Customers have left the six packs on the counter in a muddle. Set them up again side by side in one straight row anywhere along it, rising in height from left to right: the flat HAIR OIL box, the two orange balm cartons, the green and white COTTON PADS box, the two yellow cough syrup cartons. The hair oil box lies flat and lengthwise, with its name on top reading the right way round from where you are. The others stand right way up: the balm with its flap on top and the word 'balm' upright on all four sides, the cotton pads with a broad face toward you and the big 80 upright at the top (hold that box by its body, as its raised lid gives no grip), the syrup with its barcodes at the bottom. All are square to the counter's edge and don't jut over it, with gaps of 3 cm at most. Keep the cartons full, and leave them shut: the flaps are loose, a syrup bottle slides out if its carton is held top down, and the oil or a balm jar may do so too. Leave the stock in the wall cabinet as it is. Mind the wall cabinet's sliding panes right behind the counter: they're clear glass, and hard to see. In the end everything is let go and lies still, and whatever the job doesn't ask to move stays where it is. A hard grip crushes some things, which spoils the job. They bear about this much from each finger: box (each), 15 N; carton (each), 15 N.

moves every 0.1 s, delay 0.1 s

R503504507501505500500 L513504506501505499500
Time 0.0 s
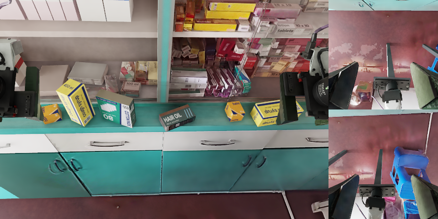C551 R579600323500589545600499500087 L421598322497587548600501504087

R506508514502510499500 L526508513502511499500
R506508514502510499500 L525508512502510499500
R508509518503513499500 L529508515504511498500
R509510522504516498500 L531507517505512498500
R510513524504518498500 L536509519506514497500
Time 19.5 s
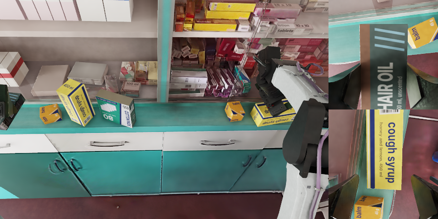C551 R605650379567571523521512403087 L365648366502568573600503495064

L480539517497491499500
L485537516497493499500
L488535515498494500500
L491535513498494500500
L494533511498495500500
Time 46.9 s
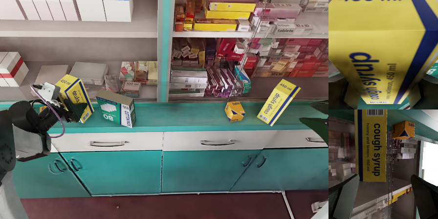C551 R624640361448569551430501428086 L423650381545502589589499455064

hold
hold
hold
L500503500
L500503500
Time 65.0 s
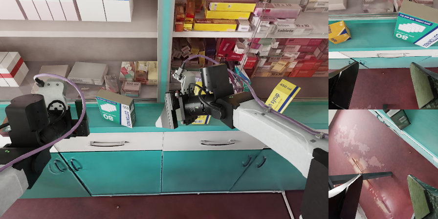C551 R500636348421553532558544569074 L433631345499544590600501501086

R474509537523491496500
R471513536523489496500
R470515538524488495500
R473511538523490497500
R474514535522490497500
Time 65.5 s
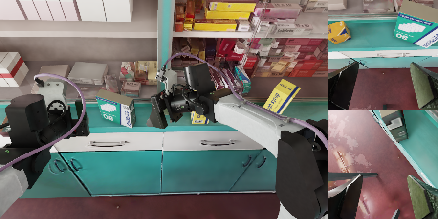C551 R491641355420553529549529582074 L433631345499544590600501501086

R477514532521490497500
R476512535521491498500
R478511531519492498500
R481510527517493499500
R482508525515494499500
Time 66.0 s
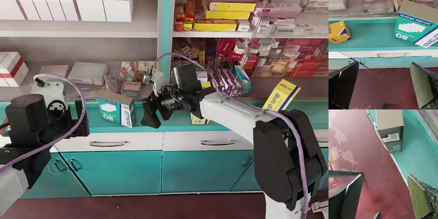C551 R486647360419553526540516590074 L433631345499544590600501501086

R483507524514495500500
R484507523513496500500
R485508521512496500500
R485508521512496500500
R485507521511496500500
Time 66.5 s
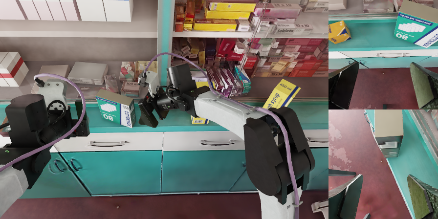C551 R484649363419553526535509593074 L433631345499544590600501501086

R487506519510497500500
R489505517509498501500
R491505514507499501500
R491505514506499501500
R491506514506499501500
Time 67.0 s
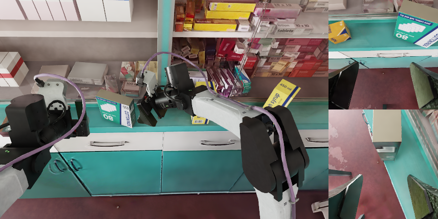C551 R483649365419552526533505594074 L433631345499544590600501501086

R491505514506499501500
R492505511505500501500
R494501508505500501500
R497497506504501501500
R499496505503501501500
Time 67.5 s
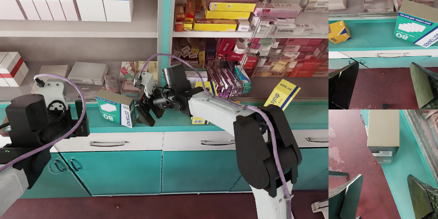C551 R480651368418550527532501595074 L433631345499544590600501501086

R501498504
R501499502
hold
hold
hold
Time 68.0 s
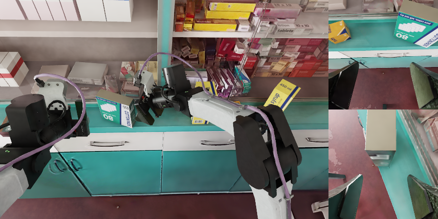C551 R480650368418550528532500595074 L433631345499544590600501501086

R498502499
R494504499
R491505498
R488507498
R483511499
R479514502
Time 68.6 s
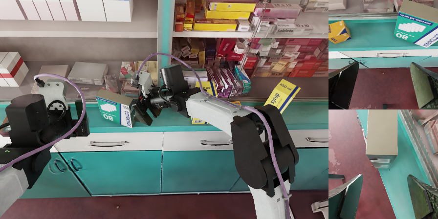C551 R477651369418550528532499595074 L433631345499544590600501501086

R476517505
R477517505497502500500
R484512503497502500500
R488509502497502500500
R490507502
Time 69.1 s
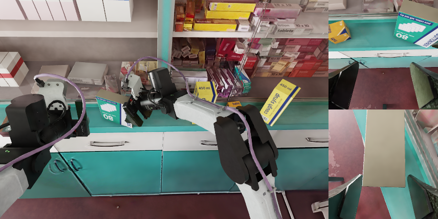C551 R469656371418550528532499595074 L433631345499544590600501501086

R491507502
R492509499
R495509497497501500495
R497507497497501500495
R498505497498501500492
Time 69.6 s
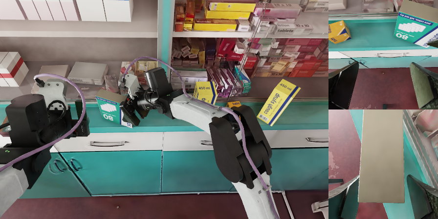C551 R468657372418550529532499595069 L433631345499544590600501501086

R498505498498501500492
R498505498498500500492
R498505497498500500492
R498504497498500500492
R498503497498500500492
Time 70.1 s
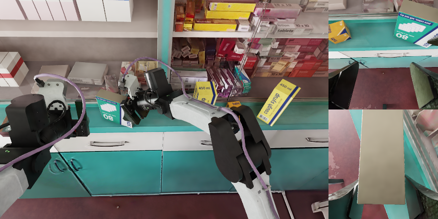C551 R467658372418550528533500594055 L433631345499544590600501501086

R499502498499500500492
R500501500499500500492
R501500500500500500492
R501500500500500500492
R501500500500500500492
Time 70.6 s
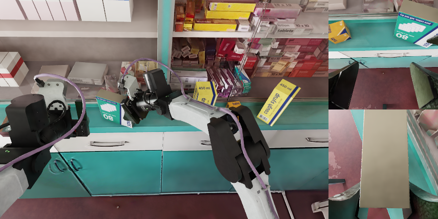C551 R467659371418551528533501594041 L433631345499544590600501501086

R501500500500500500492
R501500500500500500492
R501500500500500500492
R501500500500500500492
R501500500500500500495
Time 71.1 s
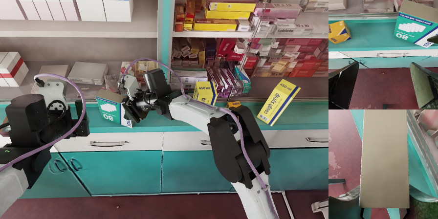C551 R467659371418551528533501594035 L433631345499544590600501501086

R501500500500500500495
R501497500500500500506
R501494500
R501487500
R501480500
R501480500
R501481500
